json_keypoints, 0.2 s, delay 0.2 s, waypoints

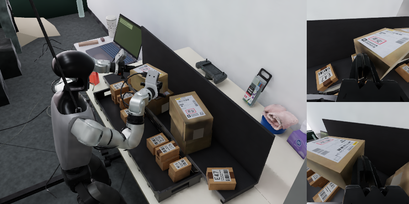R 386 34 244, 80 57 -18, 58 -81 1, 0. L 346 192 237, 92 -34 -21, -35 -94 0, 0. Camera -117 -874 994, 35 69 -64, 89 -46 -1
{"right": {"points": [290.1, -34.5, 265.5, 380.3, 42.3, 243.6, 391.9, 26.1, 243.9]}, "left": {"points": [236.0, 232.9, 261.8, 342.7, 183.0, 237.1, 349.6, 201.7, 237.1]}}

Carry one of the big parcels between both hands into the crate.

{"right": {"points": [247.8, -72.4, 256.1, 319.3, 21.9, 233.8, 334.2, 8.5, 233.9]}, "left": {"points": [196.9, 223.8, 257.5, 291.7, 152.8, 235.8, 302.3, 169.8, 235.7]}}
